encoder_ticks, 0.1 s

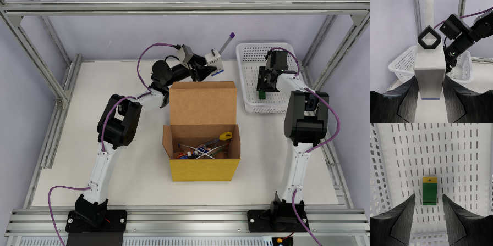R joints -3 129 97 -19 1 0, 553 -339 52, 63 -5 -77, -7 -100 0, 43. L joints -27 141 102 63 43 -15, 521 -94 235, 29 -91 29, -95 -32 -3, 34. Camera -167 1 954, 51 1 -86, 0 -100 -1
2009,3515,3153,1837,2059,2054,43,1737,3648,3211,2763,2535,1876,34

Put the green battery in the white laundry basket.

2009,3485,3168,1796,2061,2058,0,1737,3648,3211,2763,2535,1876,0
